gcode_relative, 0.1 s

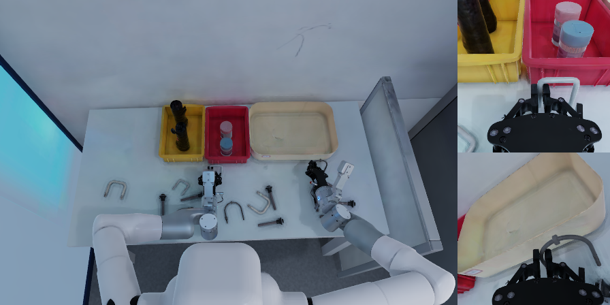R 523 -328 92, 92 10 -38, -10 -87 -49, 7. L 509 65 61, 95 3 -30, 3 -100 0, 6. Camera 10 -15 1262, 43 1 -90, 1 -100 0

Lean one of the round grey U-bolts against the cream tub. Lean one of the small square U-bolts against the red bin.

T1 G91 G1 X3.9 Y-0.3 Z-6.0 A0.0 B0.0 C0.0 S0.0
T2 G91 G1 X6.6 Y-0.6 Z-7.0 A0.0 B0.0 C0.0 S0.0
